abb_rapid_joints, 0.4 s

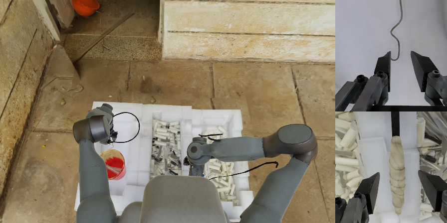R joints 32 57 -96 117 -20 -2 -60, 347 -103 268, 13 -2 -99, 3 100 -1, 53. L joints -20 -73 144 -46 40 -36 -19, 521 360 95, -7 1 -100, 24 97 -1, 27. Camera -16 37 1503, 47 0 -88, 4 -100 2
T_ROB_R: MoveAbsJ [32.3,56.7,-95.6,116.9,-20.1,-2.0,-59.7], vmax, fine, tool0;
T_ROB_R: g_MoveTo 52.9;
T_ROB_L: MoveAbsJ [-20.2,-72.7,143.5,-46.0,40.0,-35.6,-18.7], vmax, fine, tool0;
T_ROB_L: g_MoveTo 26.5;

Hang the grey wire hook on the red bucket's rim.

T_ROB_R: MoveAbsJ [30.8,56.7,-95.5,115.9,-21.2,-2.0,-59.6], vmax, fine, tool0;
T_ROB_R: g_MoveTo 53.4;
T_ROB_L: MoveAbsJ [-20.3,-73.1,144.3,-46.0,39.8,-35.4,-18.9], vmax, fine, tool0;
T_ROB_L: g_MoveTo 26.1;
